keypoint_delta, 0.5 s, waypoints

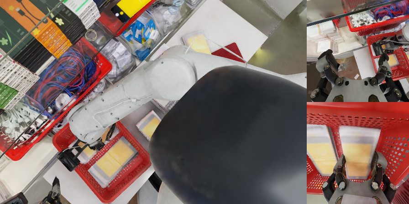R -223 1077 63, -16 97 -17, -72 0 70, 79. L -332 875 -85, -42 56 71, 86 -1 52, 120. Camera 1100, 0 98 19, 100 0 0

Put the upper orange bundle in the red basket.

R499507500508499489491500509
